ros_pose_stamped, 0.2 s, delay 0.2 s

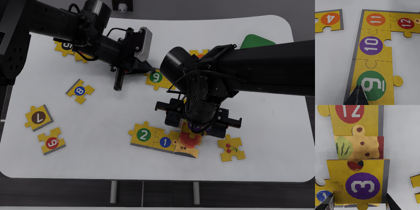R 241 -80 43, -1 1 -100, -24 -97 -1, 52. L 409 16 11, -11 -84 -53, -99 14 -2, 0. Camera -12 10 711, 42 -2 -91, 0 -100 2
right_pose: {position: {x: 0.2407, y: -0.0798, z: 0.0429}, orientation: {x: -0.993, y: 0.119, z: 0.005, w: 0.007}}
right_gripper: {position: 0.0520}
left_pose: {position: {x: 0.4087, y: 0.0162, z: 0.0113}, orientation: {x: 0.570, y: -0.663, z: 0.325, w: 0.361}}
left_gripper: {position: 0.0000}

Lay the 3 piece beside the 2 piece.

right_pose: {position: {x: 0.2511, y: 0.0229, z: 0.0424}, orientation: {x: -0.827, y: 0.562, z: 0.004, w: 0.009}}
right_gripper: {position: 0.0416}
left_pose: {position: {x: 0.4086, y: 0.0209, z: 0.0006}, orientation: {x: 0.585, y: -0.666, z: 0.309, w: 0.344}}
